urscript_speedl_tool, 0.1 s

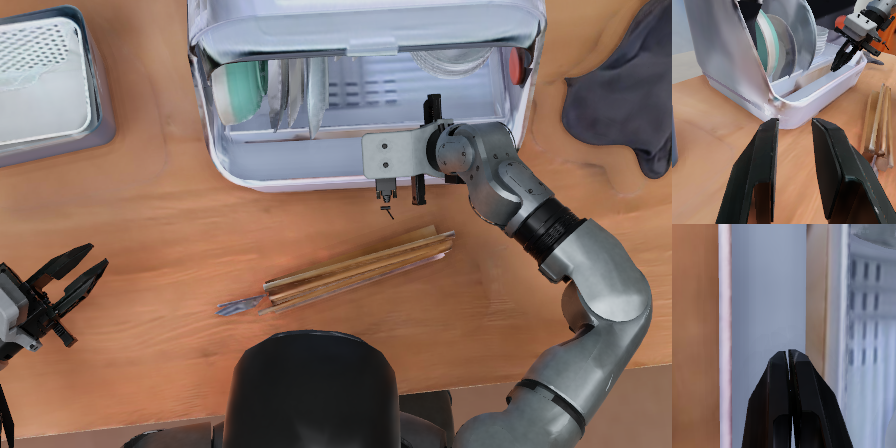R 71 871 240, -46 85 24, -5 -30 95, 0. L -259 776 93, 73 10 68, 68 -6 -73, 19. Camera 940, 0 99 17, 100 0 0

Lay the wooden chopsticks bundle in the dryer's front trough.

speedl(in_tool([0.080, -0.036, -0.112, 0.03, 0.14, -0.11]), a=5) # right
rq_move(255) # right
speedl(in_tool([0.000, 0.000, 0.000, 0.00, 0.00, 0.00]), a=5) # left
rq_move(195) # left
